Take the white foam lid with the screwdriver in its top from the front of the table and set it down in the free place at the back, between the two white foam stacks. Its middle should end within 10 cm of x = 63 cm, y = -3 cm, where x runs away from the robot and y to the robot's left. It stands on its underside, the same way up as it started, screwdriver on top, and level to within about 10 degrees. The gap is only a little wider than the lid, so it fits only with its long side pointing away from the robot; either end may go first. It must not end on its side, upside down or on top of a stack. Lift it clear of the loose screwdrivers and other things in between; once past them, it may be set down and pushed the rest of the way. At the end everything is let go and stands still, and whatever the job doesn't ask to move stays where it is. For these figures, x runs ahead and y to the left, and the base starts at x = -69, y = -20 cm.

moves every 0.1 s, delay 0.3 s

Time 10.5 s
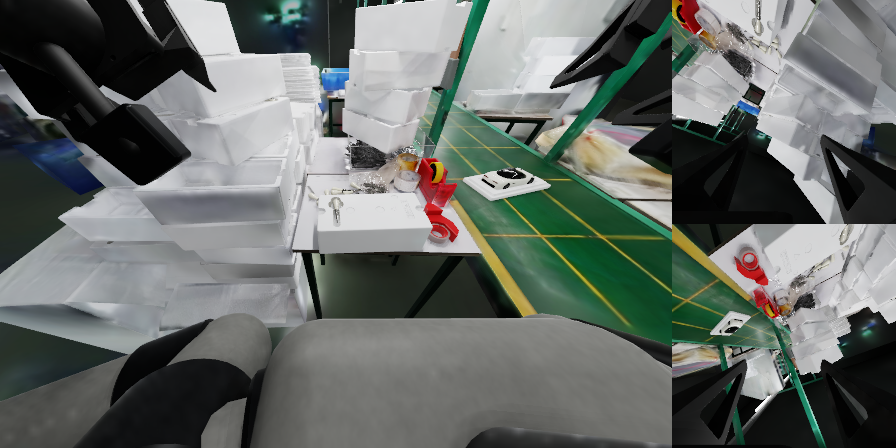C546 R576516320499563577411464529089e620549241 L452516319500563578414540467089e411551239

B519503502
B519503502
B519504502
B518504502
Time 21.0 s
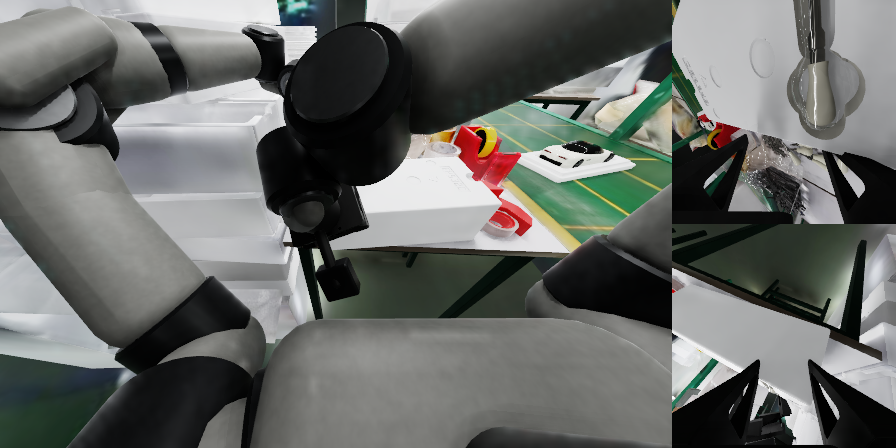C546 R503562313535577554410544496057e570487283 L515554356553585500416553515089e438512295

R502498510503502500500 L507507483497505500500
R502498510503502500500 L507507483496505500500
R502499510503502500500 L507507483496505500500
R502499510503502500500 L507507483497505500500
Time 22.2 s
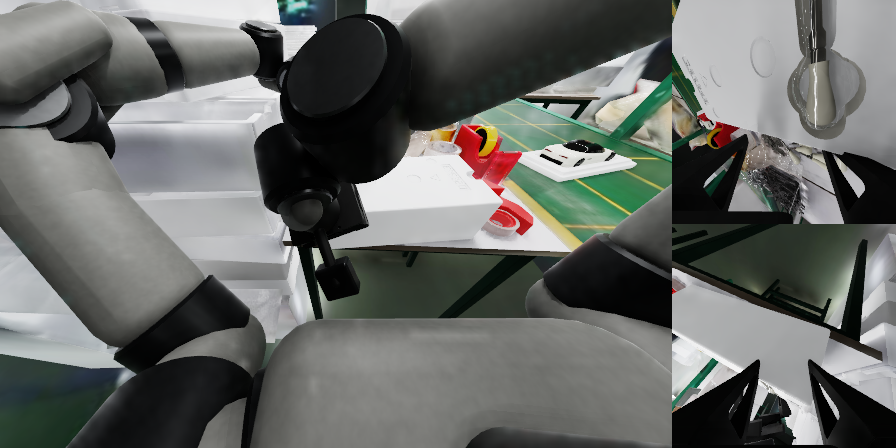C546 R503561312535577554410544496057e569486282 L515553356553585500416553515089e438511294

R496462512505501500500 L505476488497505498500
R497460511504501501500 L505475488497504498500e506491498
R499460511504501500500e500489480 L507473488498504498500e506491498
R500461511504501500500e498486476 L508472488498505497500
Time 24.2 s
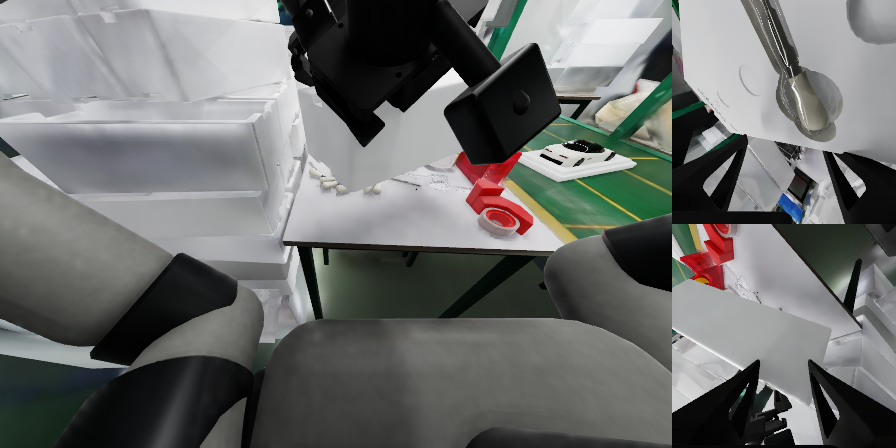C546 R513520313515578561425549456057e584479259 L507515354559578520420559504090e431501281

R503494509503499502500e504502498 L511494485503504498500
R502495508504502501500 L514495485501505497500
R502496507504502500500 L515496486501505498500
R502496507504502500500 L515496486501505498500
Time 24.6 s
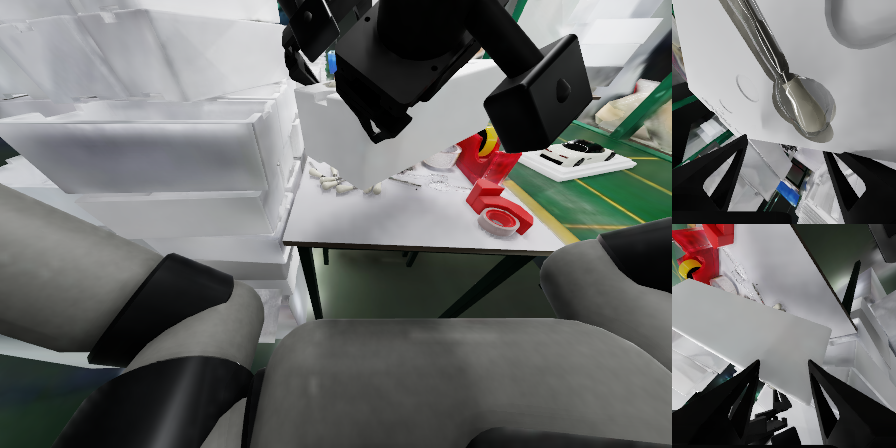C546 R516519314507578562430548447057e588482261 L505514353557577527419559502090e428503278

R501496507504502500500 L515496486500505498500
R501496507504502500500 L515496486500505498500
R502495507504502500500 L515496486500505498500
R502495508504502501500 L515496486500505498500
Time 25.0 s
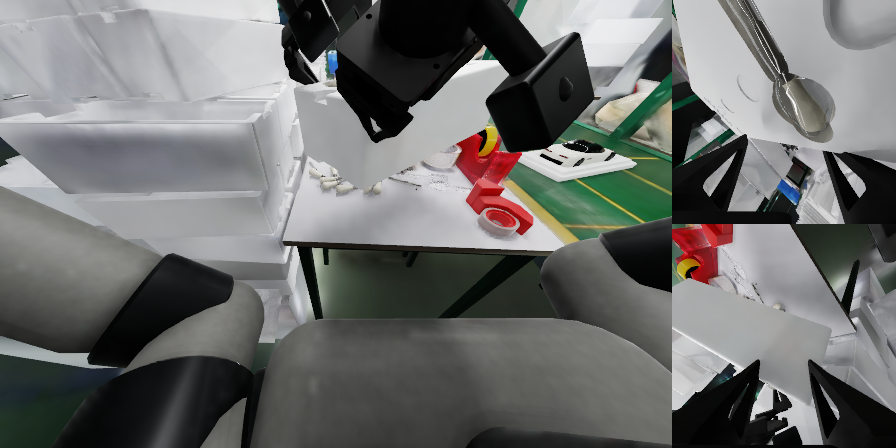C546 R516519314507578562430548447057e589482260 L505514353557577528419559503090e427503277

R502496507504502501500 L515496486500505498500
R502496507504502500500 L515496486500505498500
R502496508504503500500 L515496486500505498500
R501496508504503500500 L515497486500505498500
R501496507504502500500 L515497486500505498500
R505495509504496501500 L511496486502501498500
R509495511504491501500 L508495486503496499500
R509495513504488503500 L505493485505494499500
R507495513504487503500 L504493484506494500500
R506496513502486503500 L503495483506494501500
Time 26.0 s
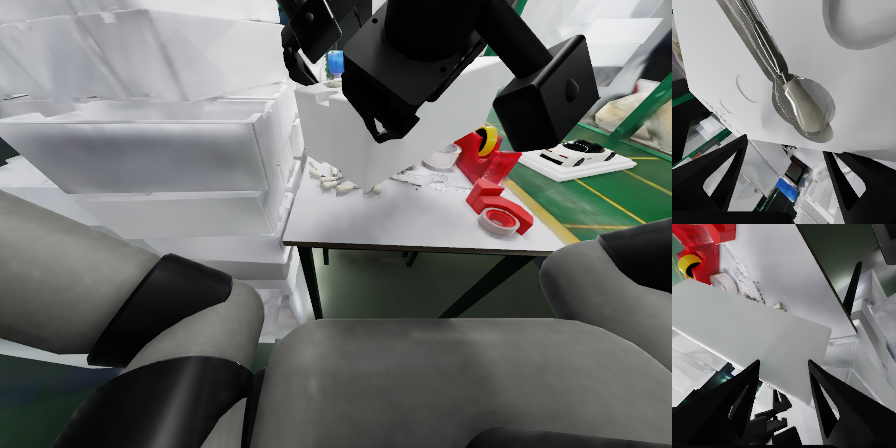C546 R517519314505577563434550444057e590483262 L505514353556577531419559500090e426503276

R506496514502486504500 L503496484506493502500
R504497515501486504500 L503496484505493502500
R503499515501486504500 L503496484505493503500
R500501516501486503500 L502497484505493503500
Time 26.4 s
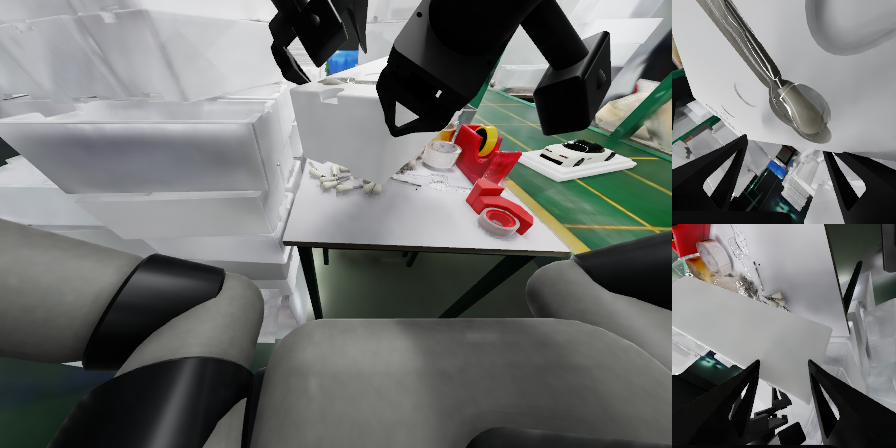C546 R521518317490575565447551432057e597493269 L501512352549575545419558491090e421506270

R499499514501486502500 L503497483505493503500
R499498510502491502500 L509498484504498502500
R498498510502491502500e508515501 L510500485503500503500
R497500511503489501500 L508502485503498504500
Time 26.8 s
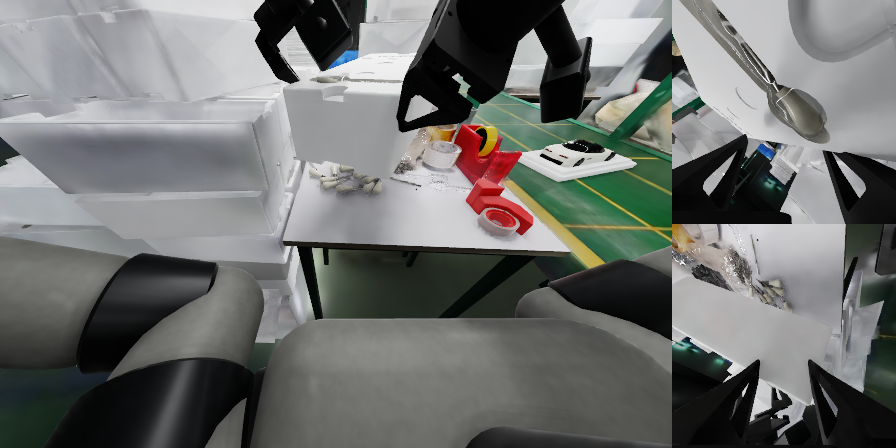C546 R523518322474575560461549422057e601504276 L497511351536574556419555480091e418509266

R493495510504488503500 L506501486503497504500
R491497509504491504500 L506500487503498503500
R493489505503491502500e513453464 L509501487
R491481504506491503500e511438455 L507498489501500502500
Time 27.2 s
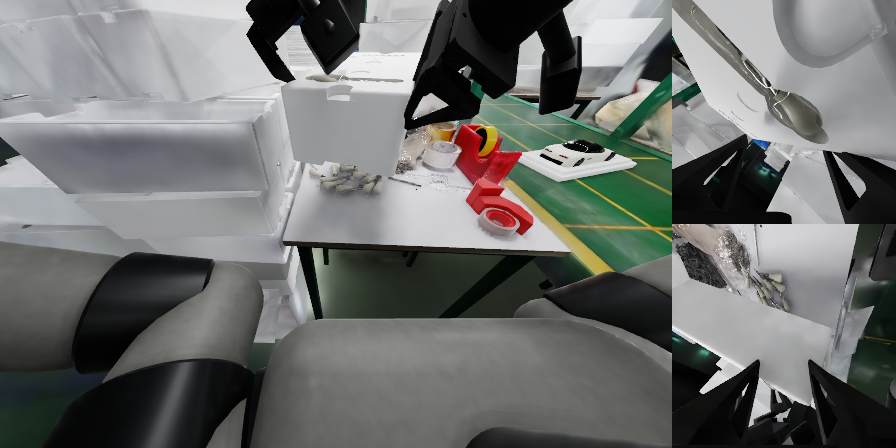C546 R524519324467575557471549418058e604508275 L495511349528573562419553475091e417509264

R492476500505490503500e507443463 L509499491
R492473499506488503500 L508498490501500502500
R491474500506491503500 L507497493
R490475499506493502500 L509499494e499497502
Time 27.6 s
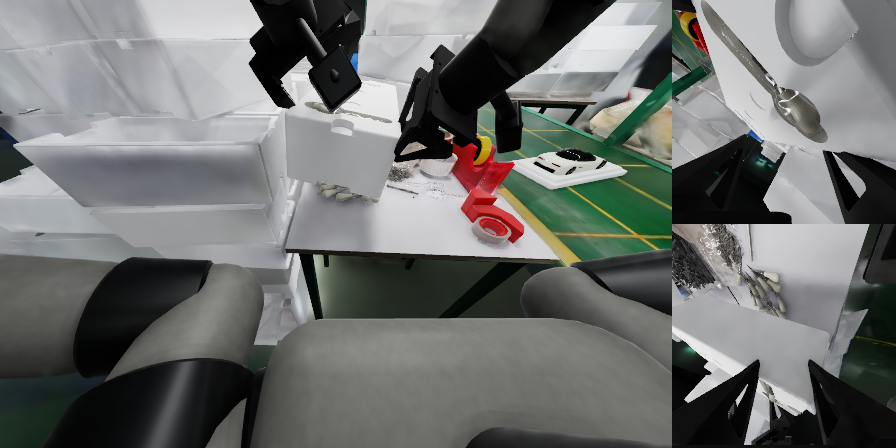C546 R524533328463577552477546414058e608504265 L494519347522572566419550471091e415515262

R490478500505495503500e499498497 L509498495501503499500e501503503
R490485500504496504500e499504497 L508506497498503499500
R491487500503497504500e497504495 L510504496499503500500e503500501
R491488500503497503500e497506495 L512499494501504500500e503502501
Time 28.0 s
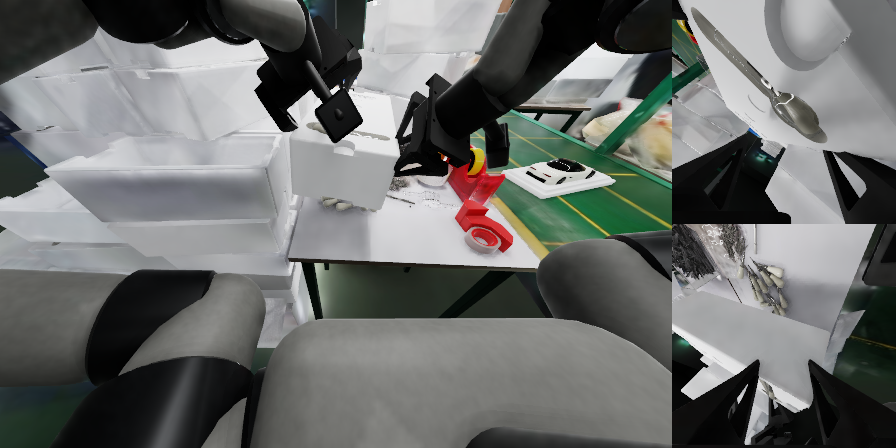C546 R524538328460576551482548414058e609500259 L493525345519571568418550470091e413520262

R491490500503497503500e497506495 L512502494501504500500e503503501
R491490500503497503500e497507495 L512503494500504500500e503503501
R491490500503497503500e497507495 L511504494500504500500e503504501
R491491500503497503500e497508496 L511505494500504500500e503505501
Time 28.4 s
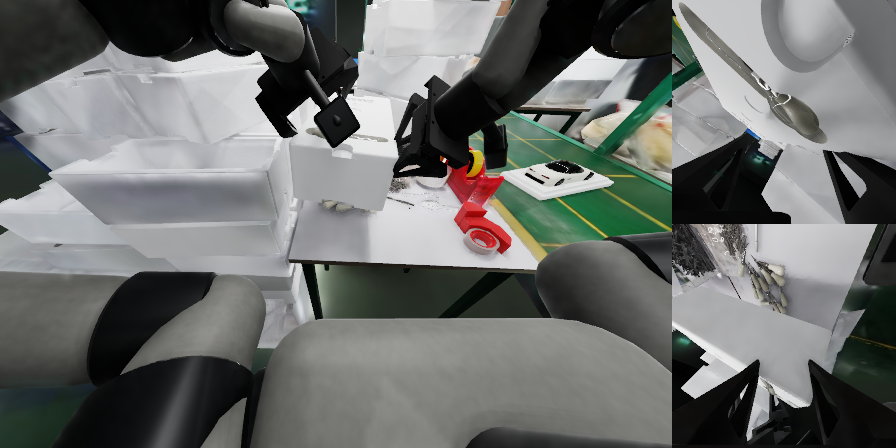C546 R524538328459576551483548414058e610500260 L493527346518572567419550469091e413520262

R491491500503497503500e497508496 L511505494500504500500e503505501
R491491500503497503500e497508496 L511505494500504500500e503505501
R491491500503497503500e497508496 L511505494500504500500e503505501
R491491500503497503500e497508496 L511505494500504500500e503505501
R491491500503497503500e497508496 L511505494500504500500e503505501
R491491500503497503500e497508496 L511505494500504500500e503505501
R491491500503497503500e497508496 L511505494500504500500e503505501
R491491500503497503500 L511505494500504500500 B502495503
R491491500503497503500 L511505494500504500500 B504491506
R491491500503497503500 L511505494500504500500 B507487508
R491491500503497503500 L511505494500504500500 B508484509
R491491500503497503500 L511505494500504500500 B509483510
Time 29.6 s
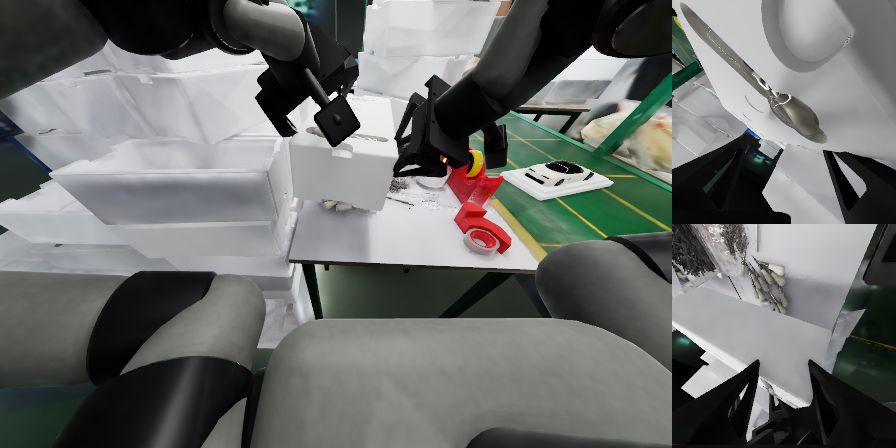C546 R524538328459576551483548414058e610500260 L493527346518572567419550469091e413520262

R491491500503497503500 L511505494500504500500 B509483510
R491491500503497503500 L511505494500504500500 B508483510
R491491500503497503500 L511505494500504500500 B508483510
R491491500503497503500 L511505494500504500500 B508483510
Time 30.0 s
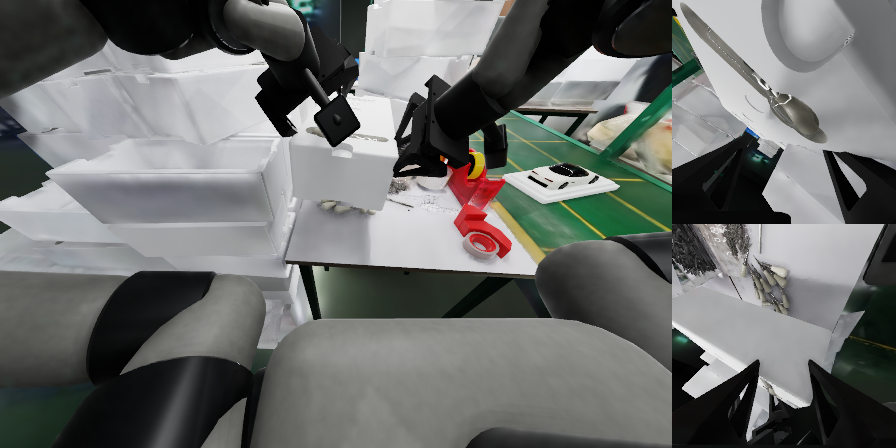C546 R524538328459576551483548414058e610500260 L493527346518572567419550469091e413520262

R491491500503497503500 L511505494500504500500 B509483510
R491491500503497503500 L511505494500504500500 B509483510
R491491500503497503500 L511505494500504500500 B509483510
R491491500503497503500 L511505494500504500500 B508484510
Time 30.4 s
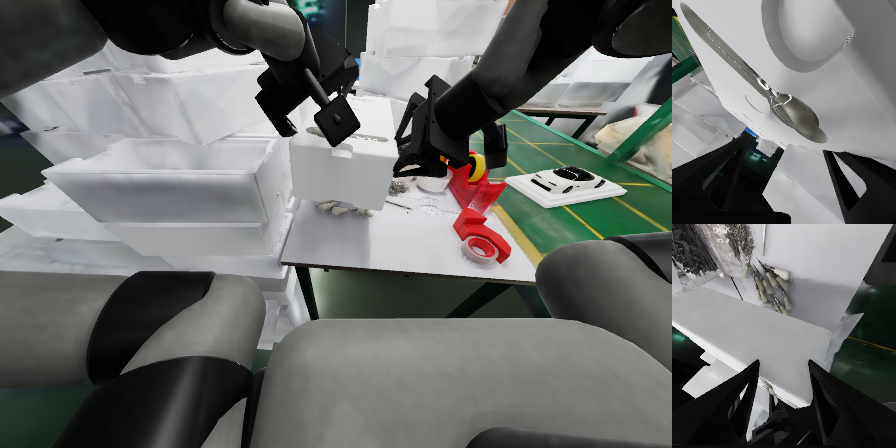C546 R524538328459576551483548414058e610500260 L493527346518572567419550469091e413520262

R491491500503497503500 L511505494500504500500 B508484510
R491491500503497503500 L511505494500504500500 B508484511
R491491500503497503500 L511505494500504500500 B509483511
R491491500503497503500 L511505494500504500500 B509483510
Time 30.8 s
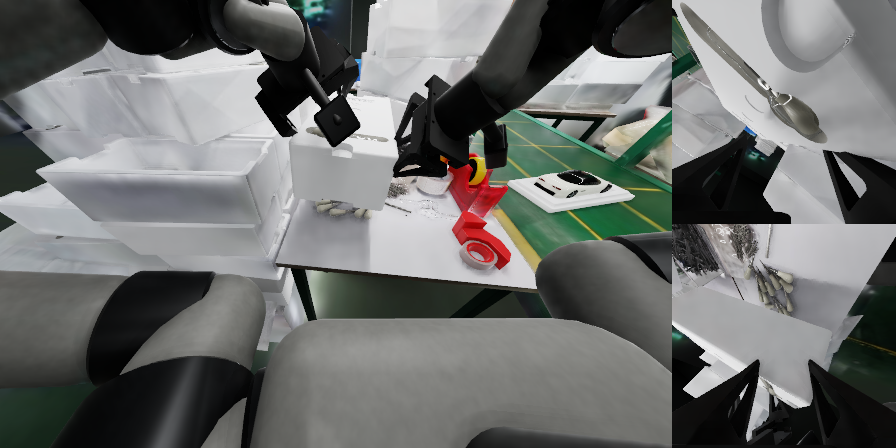C546 R524538328459576551483548414058e610500260 L493527346518572567419550469091e413520262

R491491500503497503500 L511505494500504500500 B509483510
R491491500503497503500 L511505494500504500500 B508483510
R491491500503497503500 L511505494500504500500 B508483510
R491491500503497503500 L511505494500504500500 B508483511
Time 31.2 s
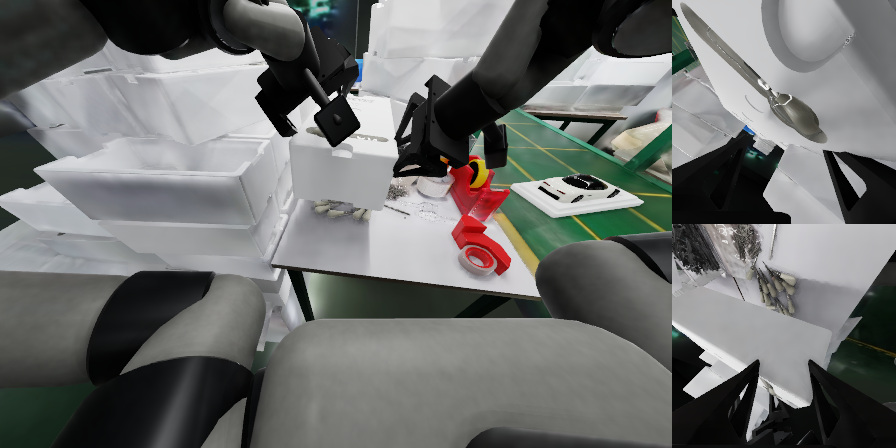C546 R524538328459576551483548414058e610500260 L493527346518572567419550469091e413520262

R491491500503497503500 L511505494500504500500 B509483510
R491491500503497503500 L511505494500504500500 B509483510
R491491500503497503500 L511505494500504500500 B509483510
R491491500503497503500 L511505494500504500500 B508483510
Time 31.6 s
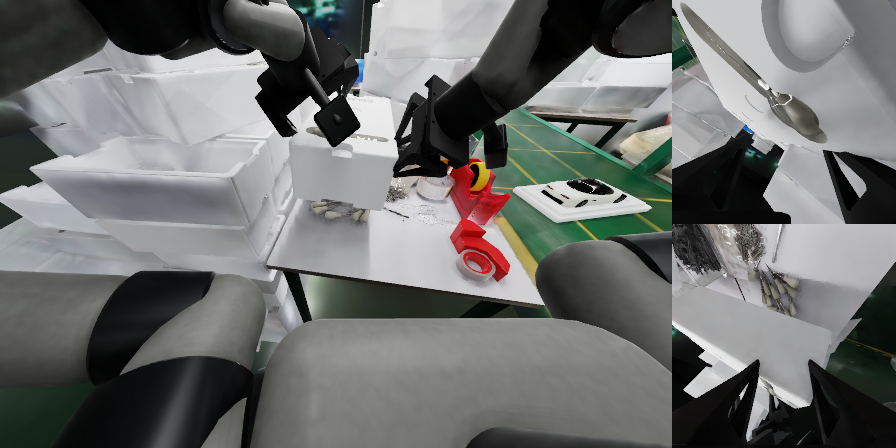C546 R524538328459576551483548414058e610500260 L493527346518572567419550469091e413520262

R491491500503497503500 L511505494500504500500 B508483510
R491491500503497503500 L511505494500504500500 B508483510
R491491500503497503500 L511505494500504500500 B508483510
R491491500503497503500 L511505494500504500500 B508483510
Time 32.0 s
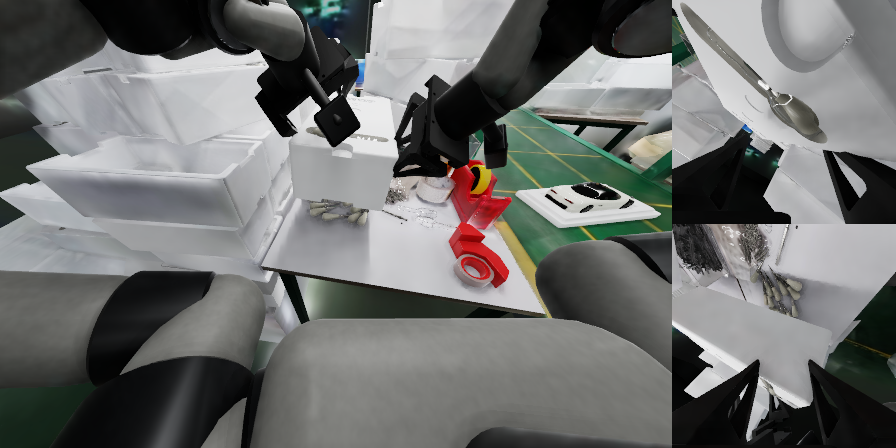C546 R524538328459576551483548414058e610500260 L493527346518572567419550469091e413520262

R491491500503497503500 L511505494500504500500 B509483510
R491491500503497503500 L511505494500504500500 B509483511
R491491500503497503500 L511505494500504500500 B509483511
R491491500503497503500 L511505494500504500500 B508483510
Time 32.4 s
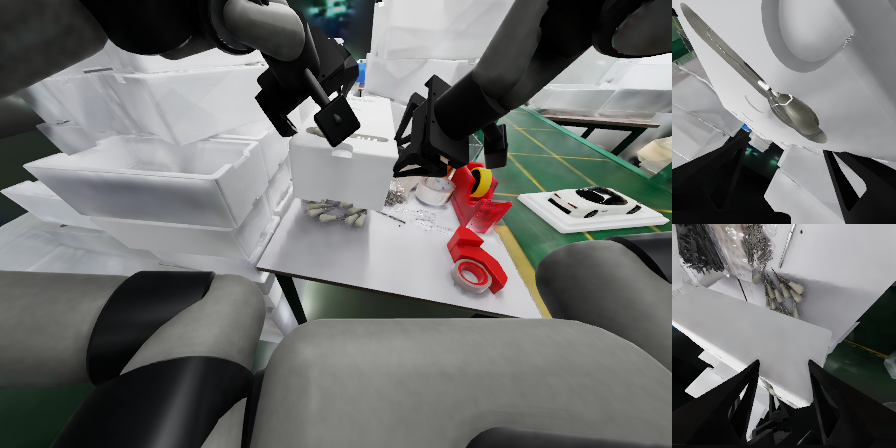C546 R524538328459576551483548414058e610500260 L493527346518572567419550469091e413520262

R491491500503497503500 L511505494500504500500 B508483510
R491491500503497503500 L511505494500504500500 B508483510
R491491500503497503500 L511505494500504500500 B511486509
R491491500503497503500 L511505494500504500500 B513488508
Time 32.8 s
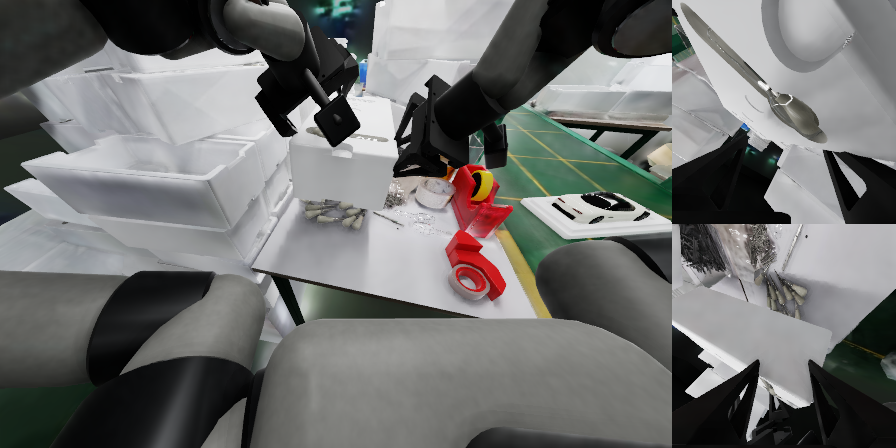C546 R524538328459576551483548414058e610500260 L493527346518572567419550469091e413520262

R491491500503497503500 L511505494500504500500 B515490508
R491491500503497503500 L511505494500504500500 B516491507
R491491500503497503500 L511505494500504500500 B516491507
R491491500503497503500 L511505494500504500500 B516491507
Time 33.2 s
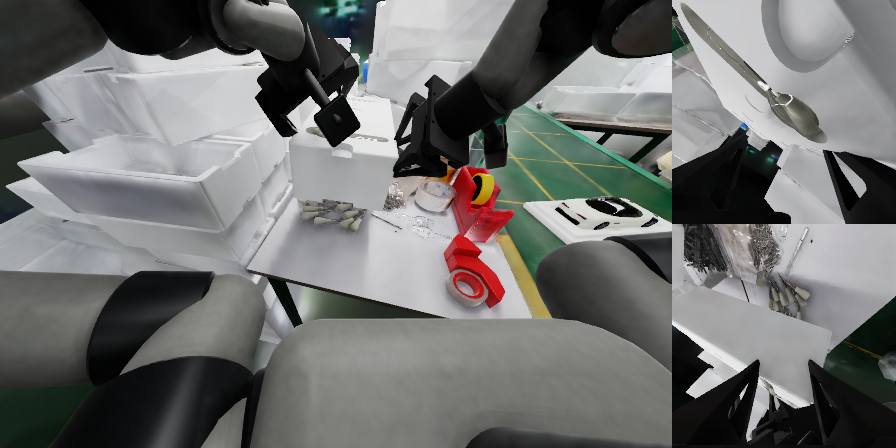C546 R524538328459576551483548414058e610500260 L493527346518572567419550469091e413520262

R491491500503497503500 L511505494500504500500 B516491507
R491491500503497503500 L511505494500504500500 B516491508
R491491500503497503500 L511505494500504500500 B516491507
R491491500503497503500 L511505494500504500500 B516491507
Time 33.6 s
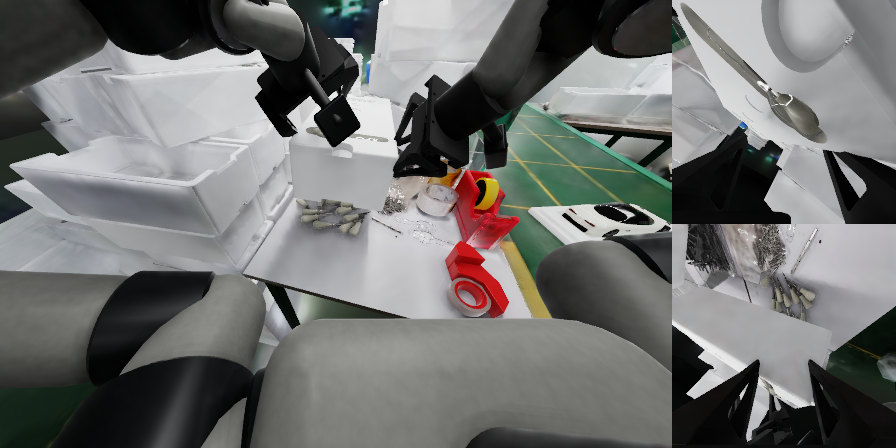C546 R524538328459576551483548414058e610500260 L493527346518572567419550469091e413520262

R491491500503497503500 L511505494500504500500 B516491507
R491491500503497503500 L511505494500504500500 B516491507
R491491500503497503500 L511505494500504500500 B516491507
R491491500503497503500 L511505494500504500500 B516491507
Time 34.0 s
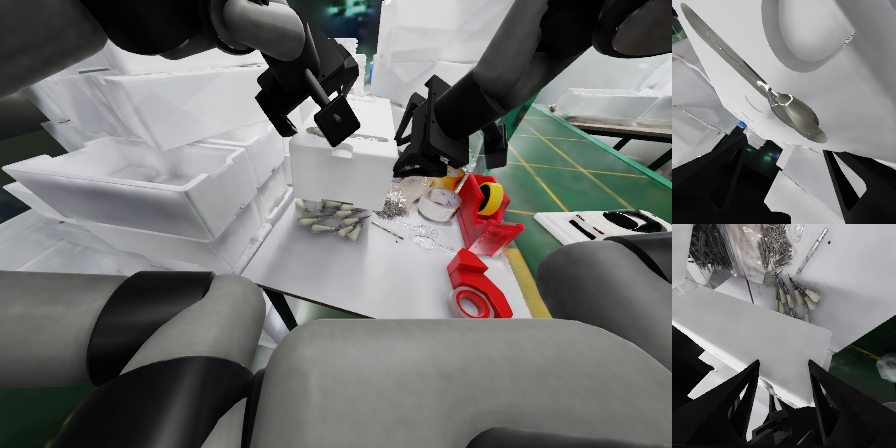C546 R524538328459576551483548414058e610500260 L493527346518572567419550469091e413520262

R491491500503497503500 L511505494500504500500 B516491507
R491491500503497503500 L511505494500504500500 B516491507
R491491500503497503500 L511505494500504500500 B516491507
R491491500503497503500 L511505494500504500500 B516491507
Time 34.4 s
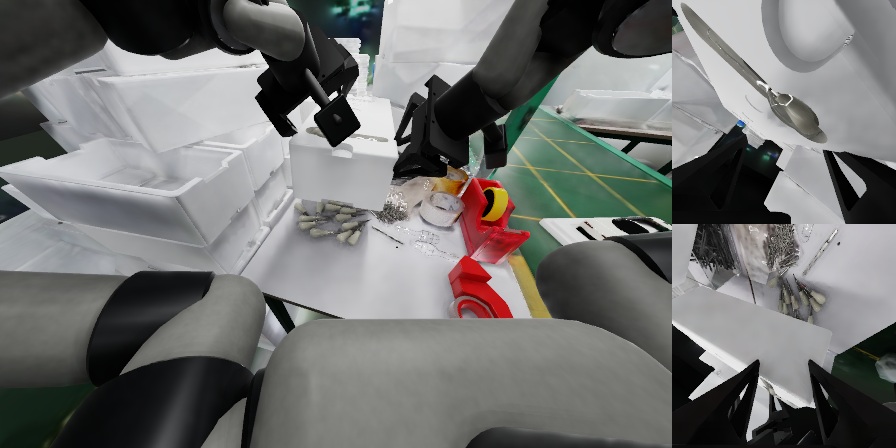C546 R524538328459576551483548414058e610500260 L493527346518572567419550469091e413520262

R491491500503497503500 L511505494500504500500 B516492507
R491491500503497503500 L511505494500504500500 B516492507
R491491500503497503500 L511505494500504500500 B516491507
R491491500503497503500 L511505494500504500500 B512493505
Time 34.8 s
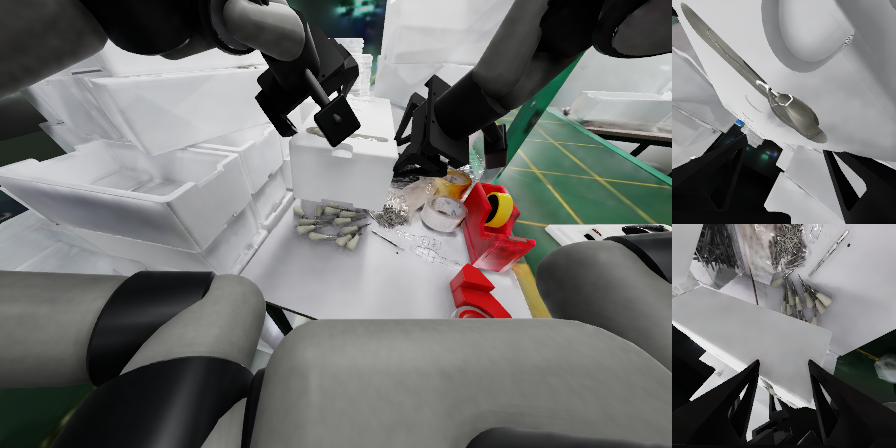C546 R524538328459576551483548414058e610500260 L493527346518572567419550469091e413520262

R491491500503497503500 L511505494500504500500 B508495503
R491491500503497503500 L511505494500504500500
R491491500503497503500 L511505494500504500500
R491491500503497503500 L511505494500504500500
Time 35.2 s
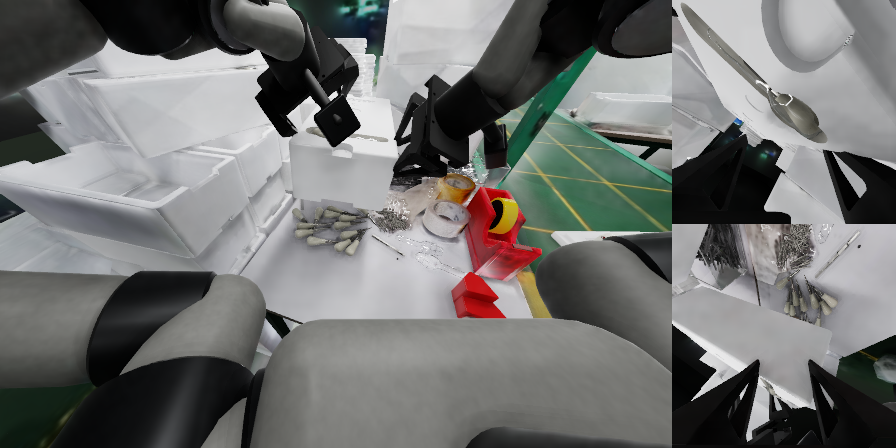C546 R524538328459576551483548414058e610500259 L493527346518572567419550469091e413520262

R491491500503497503500 L511505494500504500500
R491491500503497503500 L511505494500504500500
R479492508502499504500 L500508504499506500500
R467494516500500504500 L490510514497507500500
R466492518501501503500 L488508516497506498500
R472496522500501503500e479490524 L494511518496506498500
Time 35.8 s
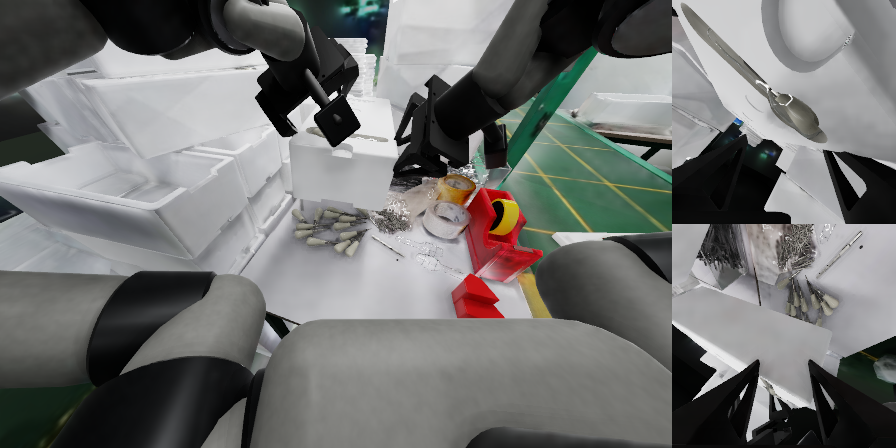C546 R523538328459576550482548414058e608499260 L492527346518572567418549470091e413520262

R475500527498501504500e482499530 L498514523495507498500
R479502525498500505500 L502515521495506499500
R485505525499500503500 L506518519495506501500
R488504530498500503500 L509518523495506500500e512489521
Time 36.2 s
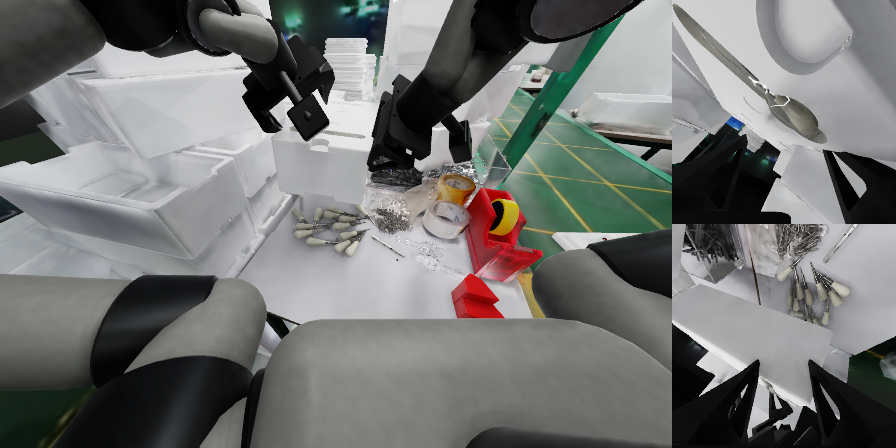C546 R514539335461578549478543413058e599491266 L484530355521575563417548471091e413522264

R490503526498500503500 L511517519495505500500e511491519
R494505526499500503500e493508520 L514520518494504500500
R496505530499499504500e494511522 L516519523494504500500
R495503524499499504500 L516516516495505500500
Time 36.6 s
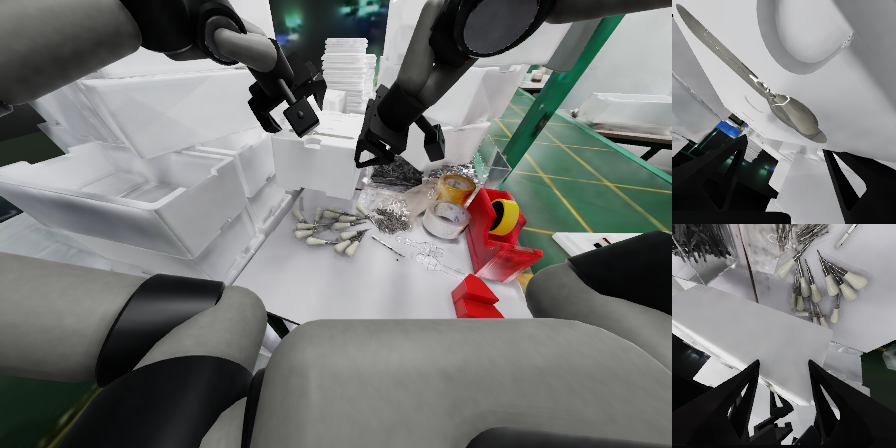C546 R511544344460581543475536410058e593491275 L481536366522579556416545470091e416517270

R497505523499499503500 L518517515496505500500
R498505529499499503500 L519517521496504499500
R498502523 L517515513496504499500
R497504519 L518517510498505500500
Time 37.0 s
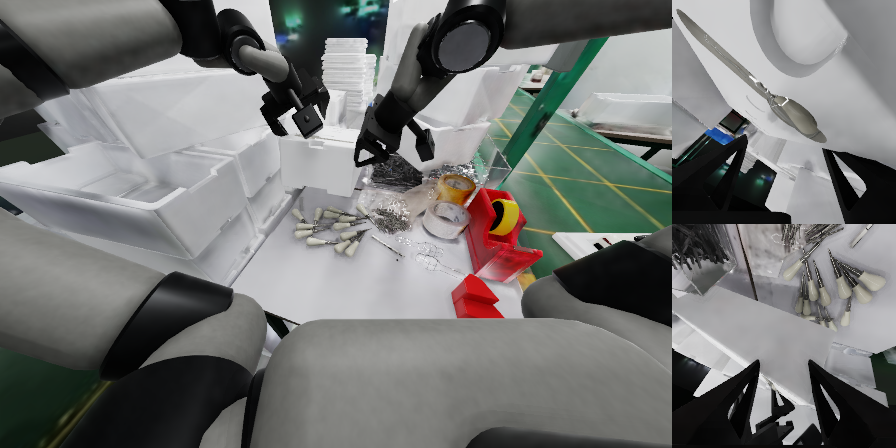C546 R512548353459582540473531409058e591494282 L482542376521583551415542468091e422513278

R496503524502498501500 L517515517501504499500
R497511527 L517521520502503499500
R497514524 L516526516502503499500
R497510525503499501500 L516520518505503499500
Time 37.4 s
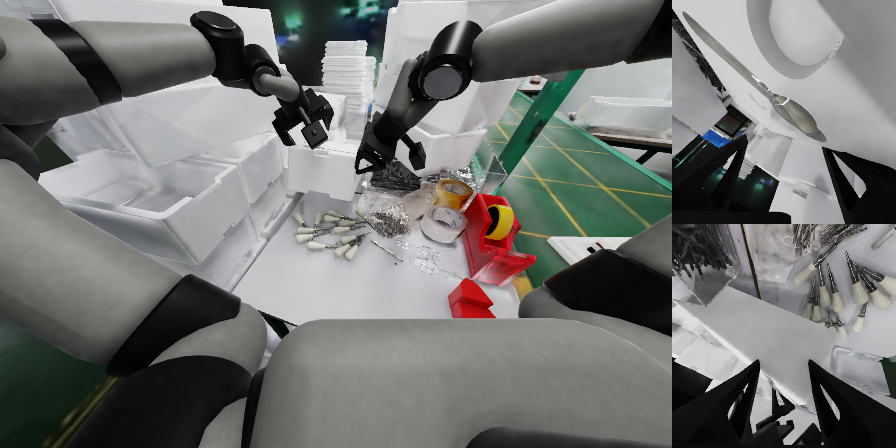C546 R514559362458583538472528408058e589498288 L484552385521584550414541468091e427514285

R496508526506500500500 L516519519505502499500
R496508525508500499500e498517513 L515519518505502499500
R496509525509500499500e501520513 L515519517505502499500
R495509522508500500500 L514520515504502500500
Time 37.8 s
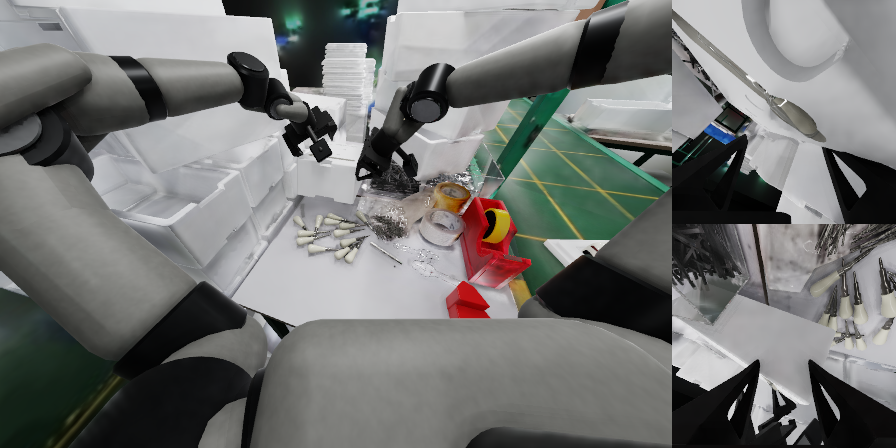C546 R515569371460583538471528409058e585501294 L486563394521581555414542470091e431517292

R494509518508499499500 L514520512503502501500e515498512
R494502513507499500500 L513512505e512495508
R494502509506499500500e502510505 L514509501
R494503510507499500500e503512505 L514508502501503499500
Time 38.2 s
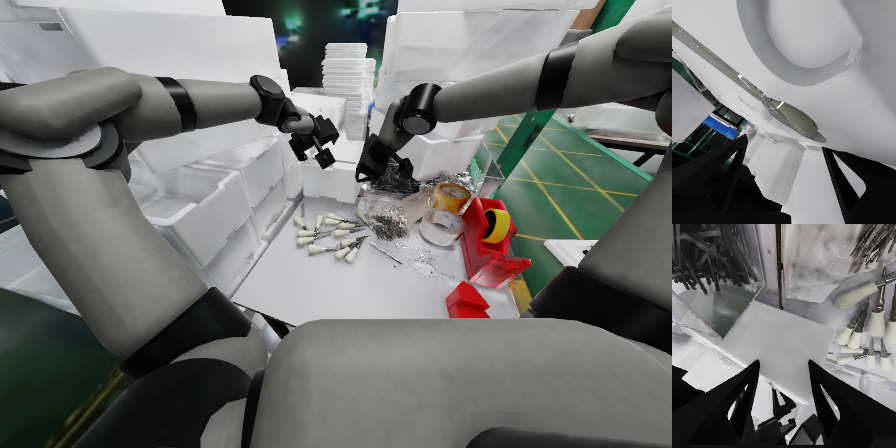C546 R517575379463581545471536411058e584507298 L487569403519577561414543472091e435519296

R492502508506499501500 L512509501
R493500505506499501500 L511513498
R492497505506499501500 L510511497
R491498503506498501500 L510510496
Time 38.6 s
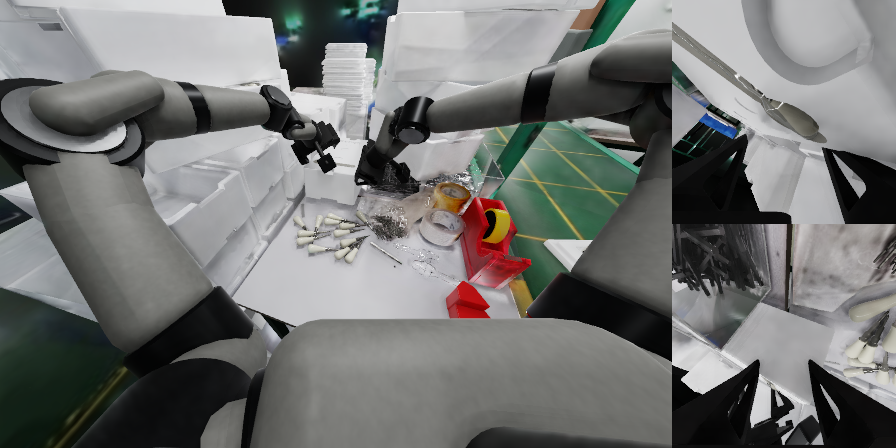C546 R517580382465580549472541413058e584510300 L487573406517577562413542472091e438519299

R490497502505498501500 L510509496
R490497501505498501500 L510509495499503499500
R490498500505498501500 L510510494e503495502
R490497500506498501500e504506500 L510510494e503495501
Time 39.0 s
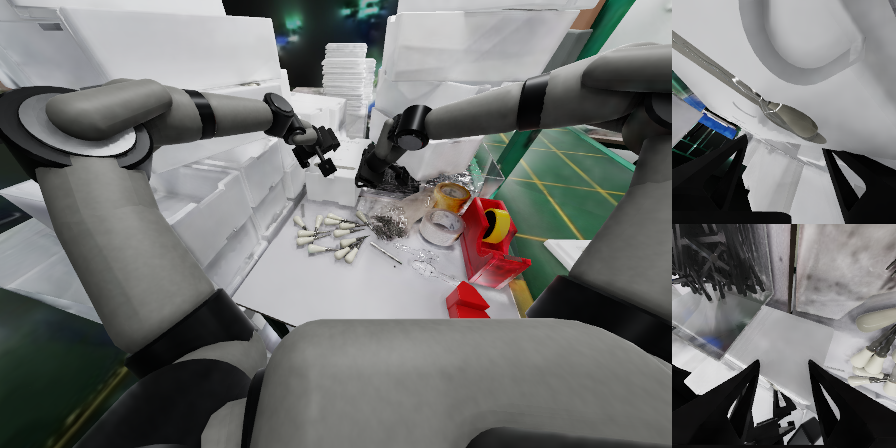C546 R517582383467578553471545415058e584512301 L487576406517576562413542472091e438521299

R491496500504498502500e504505500 L512506493499503499500
R492494501503498502500 L513504494499503498500
R492493501503498502500 L512503494499503498500
R492493502503498502500 L512503494499503499500
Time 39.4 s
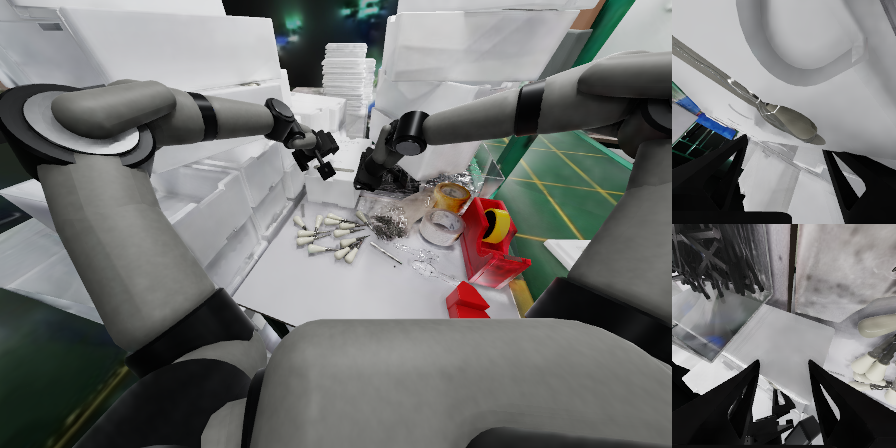C546 R517584383468577555472548417058e585513301 L486579406517577562413542472090e439520300

R492493502503498502500 L512503494499503499500
R492493502503498502500 L512503494499503499500
R493492501502498501500 L512503494499503499500
R493492501502498501500 L512503494499503499500
R493493501502498502500 L512503494499503499500
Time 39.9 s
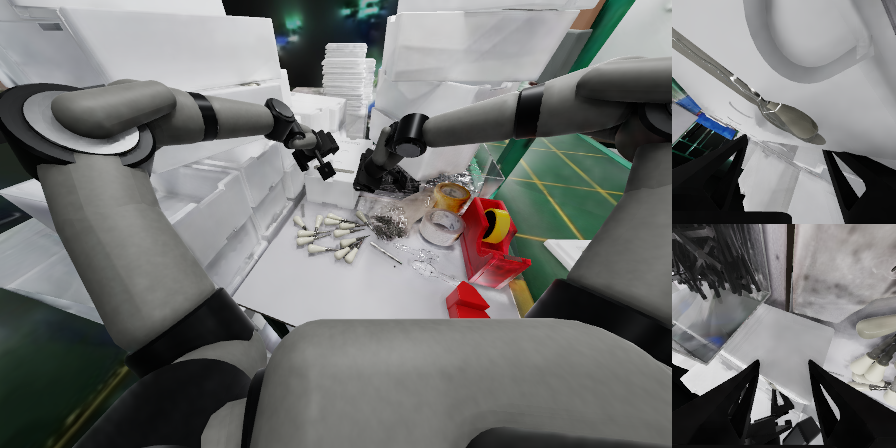C546 R516585383467577555472548417058e585514301 L486579406517577562413542472090e439520300

R494492501502498502500 L512503494499503499500
R493493501502498501500 L512503494499503499500
R493493500 L512503494499503499500
R494493501 L512503494499503499500
R497494500 L507503496
R501496498501499501500 L502502498500501499500
R505498497 L497500500
R509500496501500499500 L492497502500499500500
R509499489 L492491501
R508497482 L493487500
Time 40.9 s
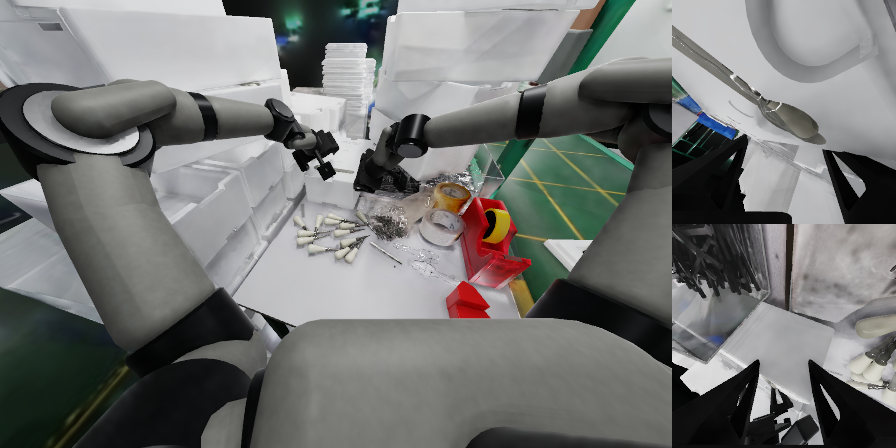C546 R516584382466576555473548417058e586514300 L487579406517576562414542473090e439520300

R508494474 L493480495
R504488469 L492475489
R502489479 L492481492
R504485482 L494483488
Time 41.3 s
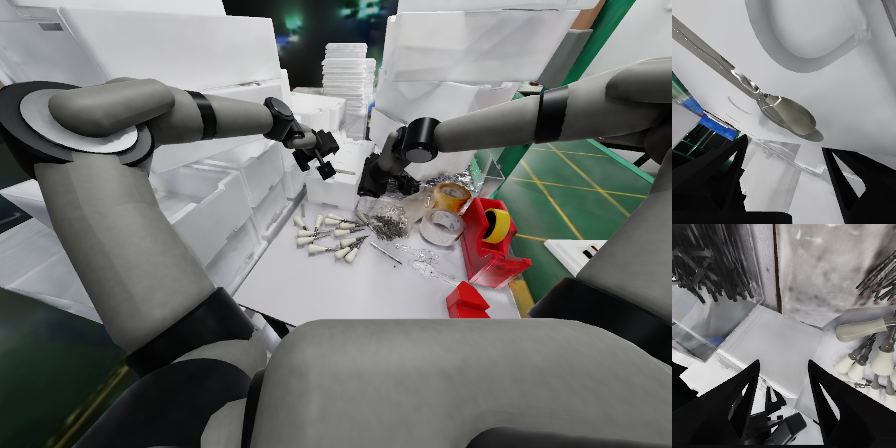C546 R519585376466576555474549417058e591513297 L487578405518577561414542473090e438519299

R506481476 L493485480
R503477475 L493483480
R504479481 L492484478503501502500
R504481482 L494489471504503504500
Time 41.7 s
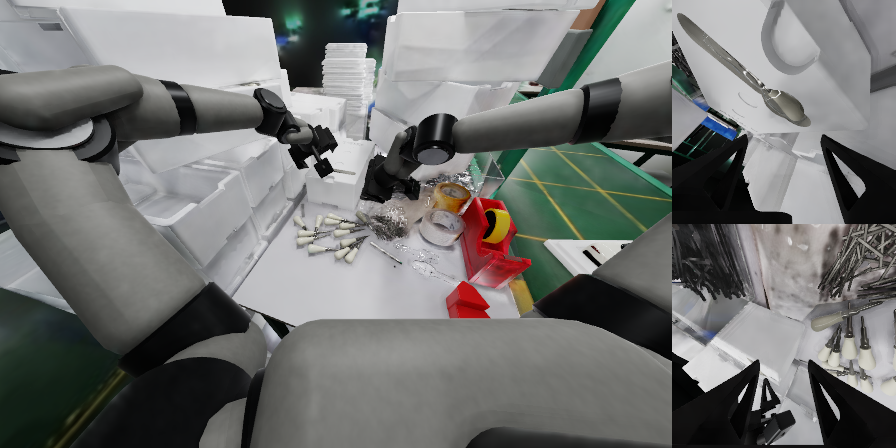C546 R520581366466576555474548417058e596511292 L486574399519578560414542473090e434517294

R504482482 L495493468504503504500
R504480483e511503488 L494493471506506506500
R503481482e511505489 L495493473507510509500
R502490489 L496493484505506506500
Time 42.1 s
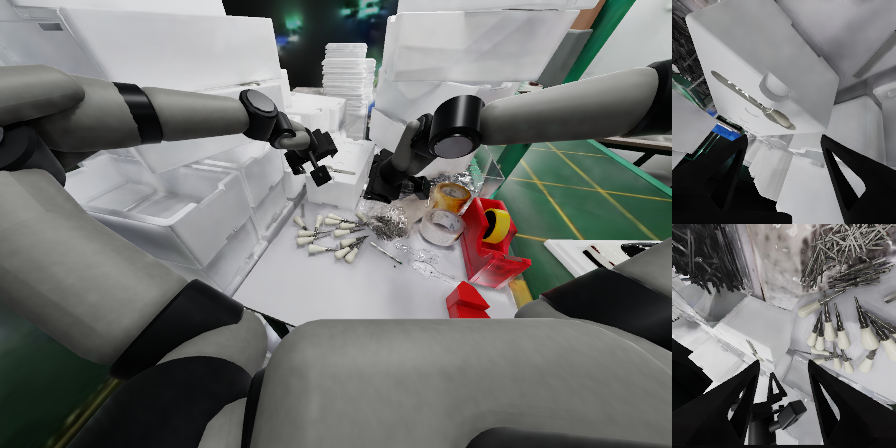C546 R521573357466576555474549417058e601509285 L486572387519578560411539477090e426517286

R503495489 L498495489505507506500
R502489487 L498496488507510509500
R502485487 L501501485507513510500
R502486489e506505495 L501500489507512510500
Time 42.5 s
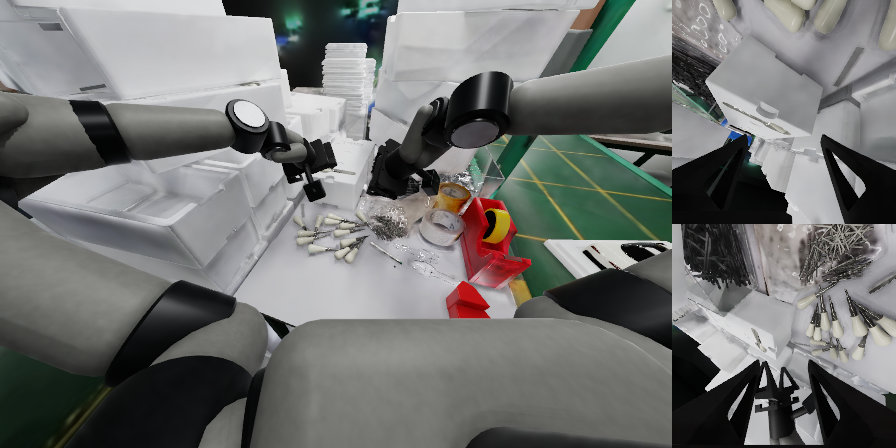C546 R521566353466575557473550418058e604510281 L485573377518576563406532490090e420519279

R502493492e505509499 L501496495505507505500
R502497494 L503497497505507505500e496509497
R504495496 L503498498506509506500e496510497
R503493495 L499505497504507505500
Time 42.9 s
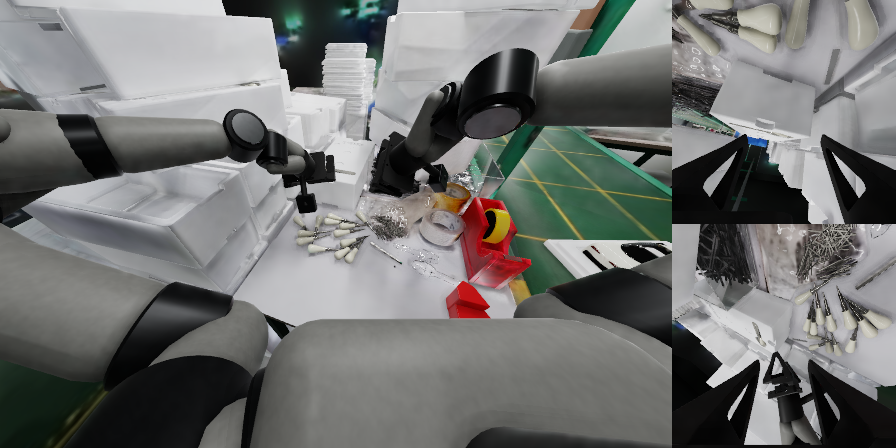C546 R521561348466575557475551418058e605510279 L485576371517574565402518506090e417521276

R501494496 L497504499502503502500
R501494495 L500502499502504503500
R502494495e503507500 L501503499503507505500
R501492495e503508501 L502505498503508506500
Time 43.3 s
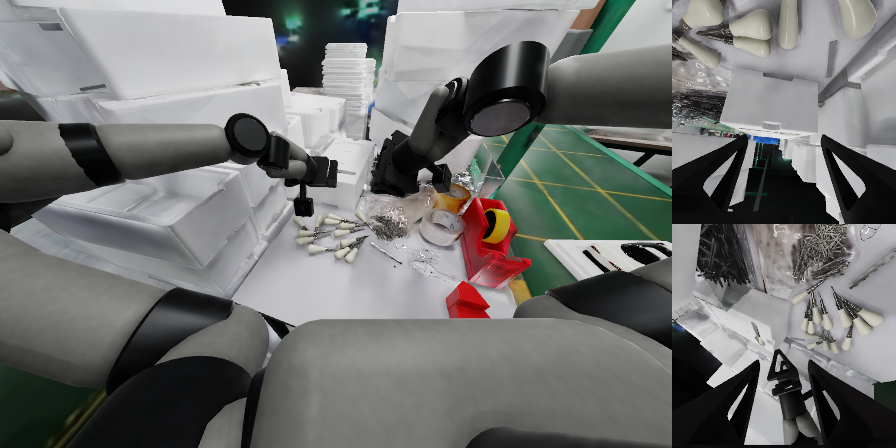C546 R522560347467576556474550417058e606512278 L487575370519571568402509518090e417523276

R502496497 L502506498503506505500
R503499499 L501504498502503502500e499506500
R502498499 L500501499e498505499
R502499499 L499498501
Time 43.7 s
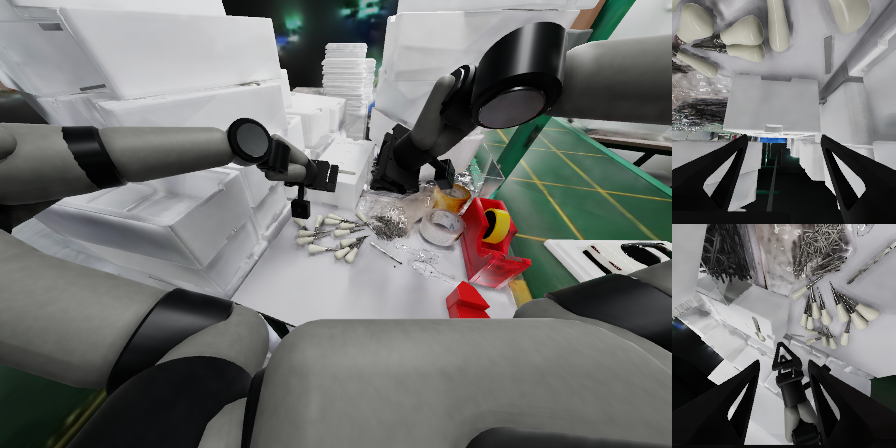C546 R522557345466575556474550417058e607513278 L487577370520570569403501526090e417524276

R501499499 L499496502
R501499499 L498496502
L498495503
L499496502
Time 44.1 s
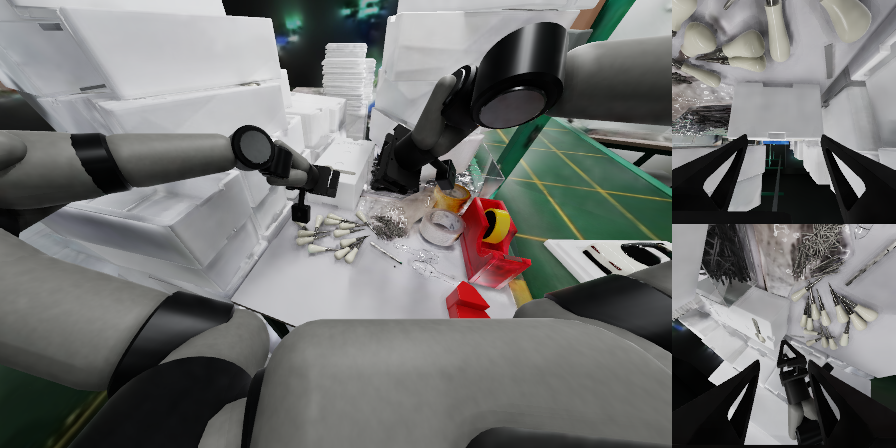C546 R522557345466576556474550417058e607513278 L488579369520570568404500528090e416525276

L500497501
L500497501
L500497501
L500498500
